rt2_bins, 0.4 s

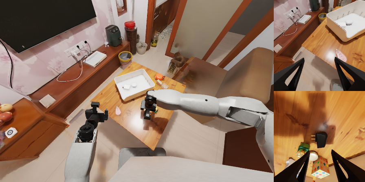R 435 -27 59, 1 -2 -100, 19 98 -2, 63. L 402 322 137, 79 8 -60, -2 -99 -15, 89. Base. Head 0 57. Camera 160 62 753, 54 0 -84, -1 -100 0

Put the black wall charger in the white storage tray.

0 131 133 108 131 127 127 77 128 128 128 128 128 128 3 128 128 128 128 128
